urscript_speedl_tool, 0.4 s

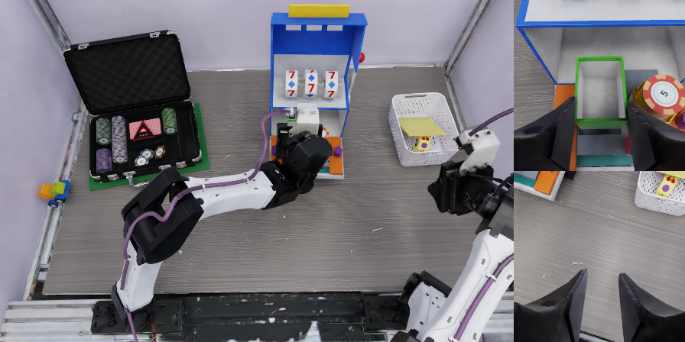R 346 720 370, -23 57 79, 96 0 27, 30. L 77 812 552, 4 28 96, 100 0 -4, 48. Camera 970, -2 87 49, 100 2 0

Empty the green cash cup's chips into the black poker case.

speedl(in_tool([0.000, 0.000, 0.000, 0.00, 0.00, 0.00]), a=5) # right
rq_move(168) # right
speedl(in_tool([-0.025, 0.002, -0.009, -0.03, 0.04, -0.01]), a=5) # left
rq_move(136) # left
